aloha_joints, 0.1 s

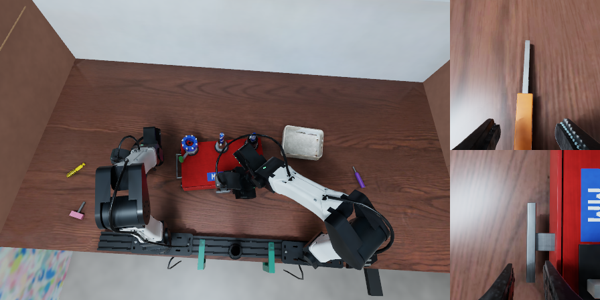R joints 45 93 54 -34 -23 -52, 191 29 80, -8 46 -88, 99 17 0, 21. L joints 8 97 42 -25 -43 -75, 250 412 49, 1 70 -71, 100 -2 0, 35. Camera -15 52 931, 38 1 -92, 7 -100 1
[0.142, 1.685, 0.735, -0.444, -0.742, -1.309, 0.36, 0.785, 1.624, 0.945, -0.594, -0.399, -0.915, 0.21]

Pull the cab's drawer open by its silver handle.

[0.105, 1.669, 0.713, -0.440, -0.829, -1.310, 0.35, 0.773, 1.641, 0.921, -0.561, -0.398, -0.910, 0.20]
